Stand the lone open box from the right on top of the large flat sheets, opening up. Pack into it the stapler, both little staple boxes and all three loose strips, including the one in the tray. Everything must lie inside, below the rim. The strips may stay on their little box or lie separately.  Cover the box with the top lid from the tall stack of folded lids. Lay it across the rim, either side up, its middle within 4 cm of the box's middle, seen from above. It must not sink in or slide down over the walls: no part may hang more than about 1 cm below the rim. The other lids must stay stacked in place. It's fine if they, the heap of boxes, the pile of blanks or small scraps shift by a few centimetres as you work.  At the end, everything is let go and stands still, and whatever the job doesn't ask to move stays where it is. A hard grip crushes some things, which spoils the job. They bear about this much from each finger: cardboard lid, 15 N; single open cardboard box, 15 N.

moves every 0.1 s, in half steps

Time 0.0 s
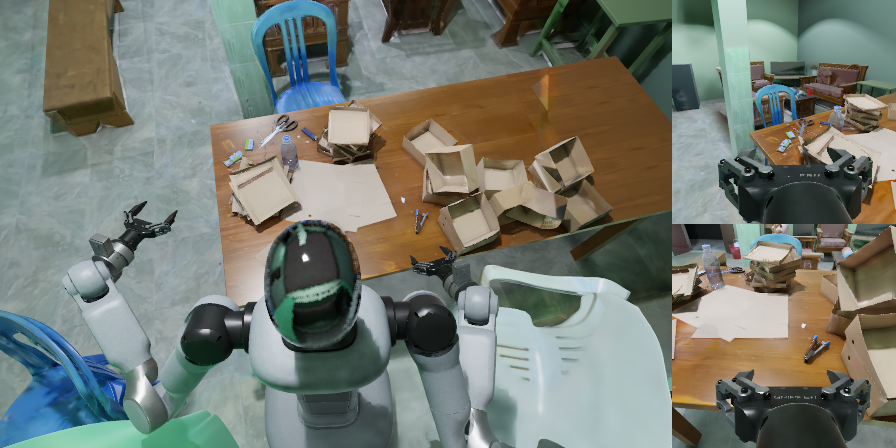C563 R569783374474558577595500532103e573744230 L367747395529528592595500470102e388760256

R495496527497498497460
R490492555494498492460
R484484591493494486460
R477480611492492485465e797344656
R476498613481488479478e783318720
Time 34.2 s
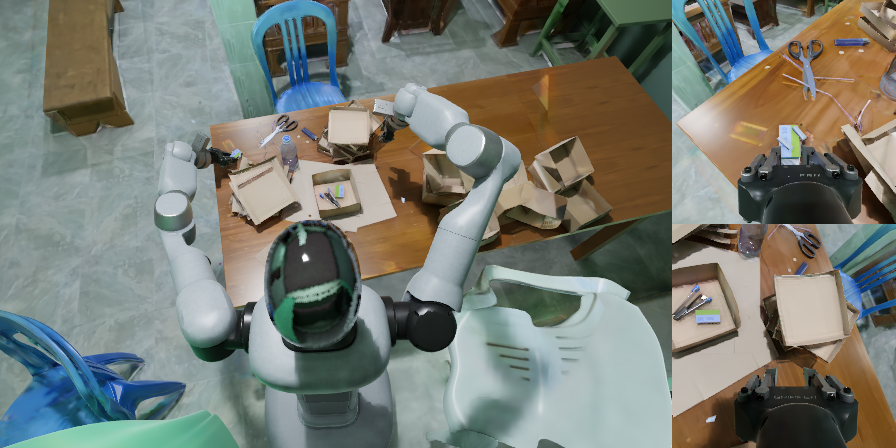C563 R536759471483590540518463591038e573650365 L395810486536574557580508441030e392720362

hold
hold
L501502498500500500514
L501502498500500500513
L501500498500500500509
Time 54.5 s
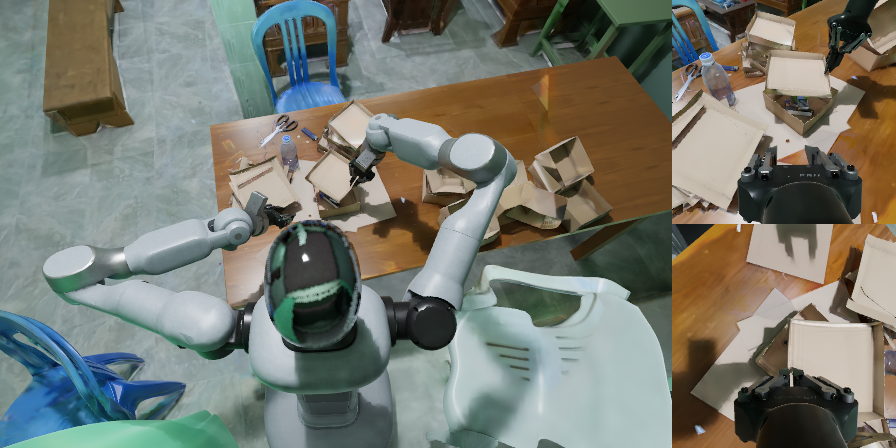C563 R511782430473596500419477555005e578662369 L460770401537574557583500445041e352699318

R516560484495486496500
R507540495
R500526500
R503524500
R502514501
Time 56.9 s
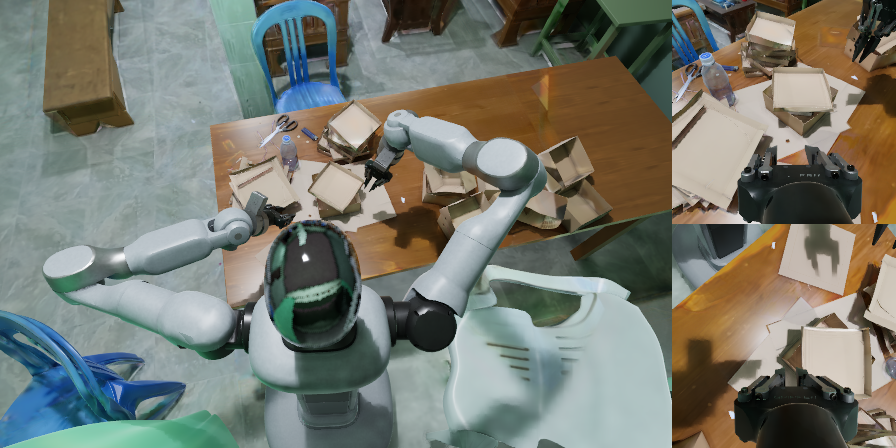C563 R525769421475597498417479552015e588654359 L460770401537574557583500445041e352699318

R526456478e538490464
R512480486e523500482
R500490497
R496498499
hold
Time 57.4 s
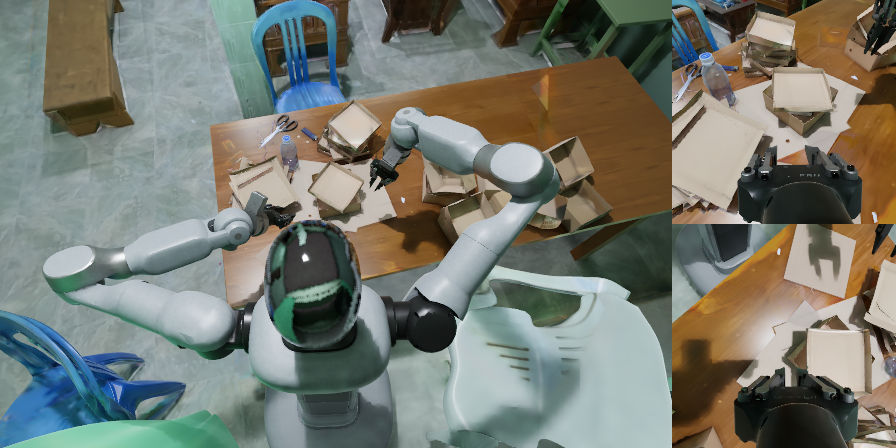C563 R527765419475597498417479552015e593653355 L460770401537574557583500445041e352699318

hold
hold
hold
hold
hold
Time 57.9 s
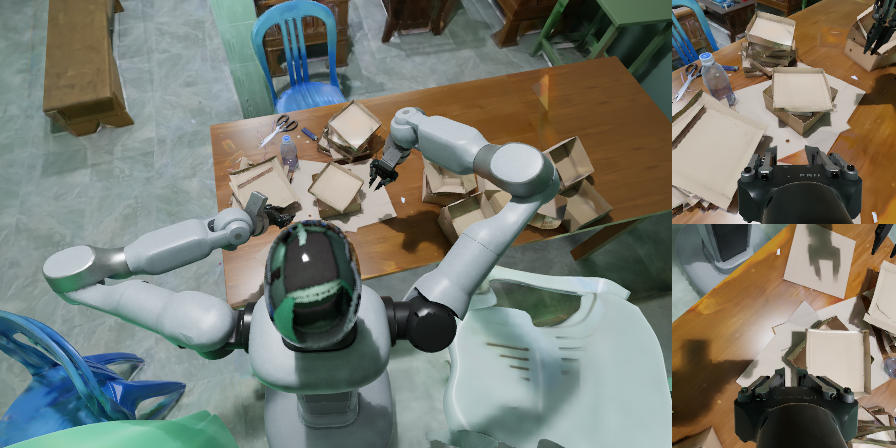C563 R527765419475597498417479552015e593653355 L460770401537574557583500445041e352699318

hold
hold
hold
hold
hold
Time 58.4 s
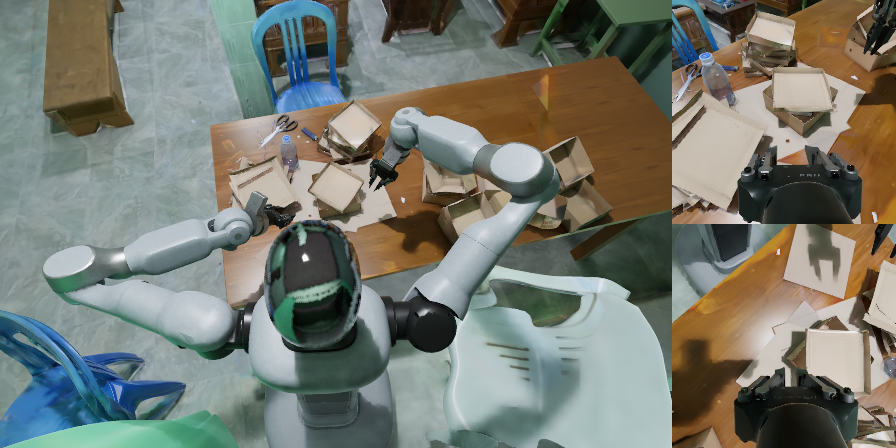C563 R527765419475597498417479552015e593653355 L460770401537574557583500445041e352699318

done
